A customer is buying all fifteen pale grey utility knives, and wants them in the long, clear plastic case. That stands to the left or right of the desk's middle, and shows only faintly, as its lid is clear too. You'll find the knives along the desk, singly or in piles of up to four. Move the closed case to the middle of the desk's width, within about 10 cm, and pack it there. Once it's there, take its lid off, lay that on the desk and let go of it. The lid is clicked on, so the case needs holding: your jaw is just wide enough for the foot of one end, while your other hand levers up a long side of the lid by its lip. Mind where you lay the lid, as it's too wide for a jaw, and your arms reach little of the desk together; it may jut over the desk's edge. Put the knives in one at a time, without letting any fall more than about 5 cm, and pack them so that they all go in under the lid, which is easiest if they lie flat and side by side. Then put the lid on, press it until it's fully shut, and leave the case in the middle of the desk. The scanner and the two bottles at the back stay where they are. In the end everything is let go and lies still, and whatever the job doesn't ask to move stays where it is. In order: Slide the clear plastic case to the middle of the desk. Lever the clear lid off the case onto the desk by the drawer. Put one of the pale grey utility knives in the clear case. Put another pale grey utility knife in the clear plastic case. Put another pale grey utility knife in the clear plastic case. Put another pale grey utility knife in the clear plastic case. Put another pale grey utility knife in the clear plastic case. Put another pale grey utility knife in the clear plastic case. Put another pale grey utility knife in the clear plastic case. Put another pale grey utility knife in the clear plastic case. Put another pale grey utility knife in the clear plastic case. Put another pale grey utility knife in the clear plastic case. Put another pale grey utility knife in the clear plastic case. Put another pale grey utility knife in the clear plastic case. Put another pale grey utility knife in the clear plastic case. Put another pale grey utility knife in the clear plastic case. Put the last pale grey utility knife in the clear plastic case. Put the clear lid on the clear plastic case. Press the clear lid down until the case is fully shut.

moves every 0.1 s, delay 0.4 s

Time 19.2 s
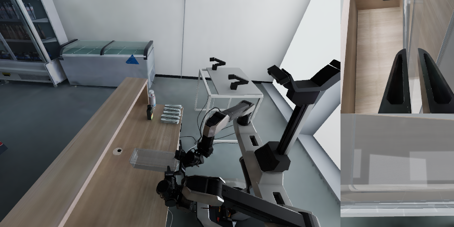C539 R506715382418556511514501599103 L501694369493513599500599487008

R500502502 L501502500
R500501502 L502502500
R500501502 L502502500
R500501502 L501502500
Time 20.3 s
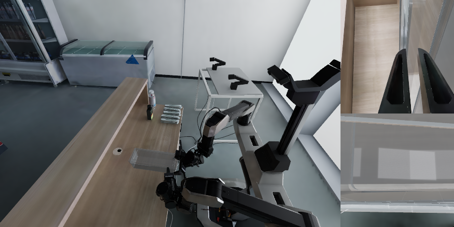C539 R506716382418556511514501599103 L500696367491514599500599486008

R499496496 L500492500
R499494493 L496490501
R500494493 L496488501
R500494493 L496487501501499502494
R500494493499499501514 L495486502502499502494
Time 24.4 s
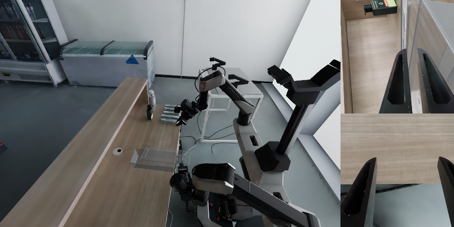C539 R515694459436576509515501599044 L518689371492523597503597477007

R485503533 L505499526503501501494
R487510531 L505500526503501501494
R489514529 L504501525
R492508517 L505503529
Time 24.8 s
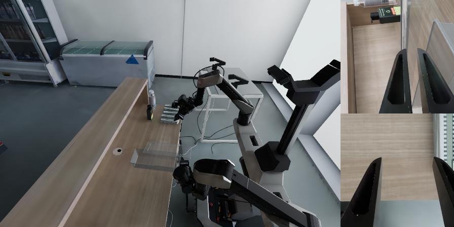C539 R511695473437577509516501599037 L521689380493520598502598480007

R493500505 L505505534502501501494
R493494497 L506515530
R491491495500497502500 L504526522500501500494
R491491495500497502500 L503535511
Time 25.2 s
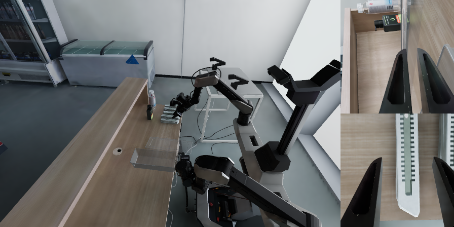C539 R508699484437577510516501599037 L522689388494518598502598482007

R491491496501498503500 L500534504498500500494
R494493496501498503500 L499522501
R496496497 L498518501498499500494
R498498498 L497514501
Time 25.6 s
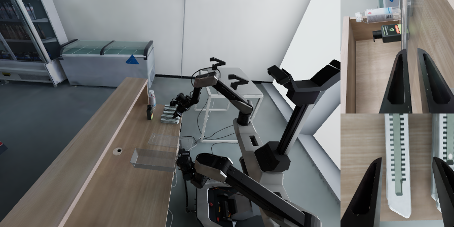C539 R509702486438578510517501599037 L525696399496517598501599483007

L498515501498500501494
L499516500
L498509500
L498509499499499499494
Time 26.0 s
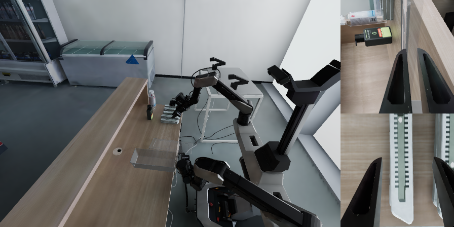C539 R507700486436576509515501599037 L525706400496520598502598480007

L499511499498499499494
L500513498497499499494
L500514498496499498494
L500515498496499497494
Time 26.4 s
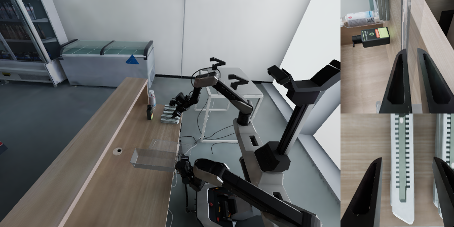C539 R507700485436576509515501599037 L524709401496520598499598480007

L501515498496499497494
L502514497497499498514
L502513497497499497514
L502509498498499498511
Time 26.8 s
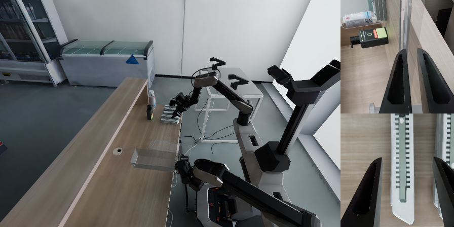C539 R507700485436576509515501599037 L524711401496522598498598478007

L499502499
L498499500
hold
hold
